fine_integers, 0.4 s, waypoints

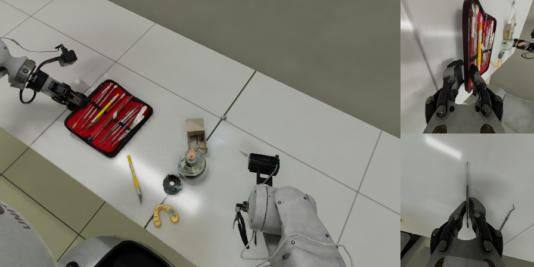R 412 -249 11, 24 10 -96, 40 -92 0, 5. L 395 327 38, 27 -68 -68, -1 -70 71, 13. Camera 190 -217 733, 39 25 -88, 54 -84 0
41177,-24938,1116,-29975,-6292,-4019,519,39534,32656,3840,23328,1217,3306,1255

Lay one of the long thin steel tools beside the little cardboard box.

41202,-24501,2827,-30005,-6304,-3958,0,39532,32640,3792,23347,1218,3304,876
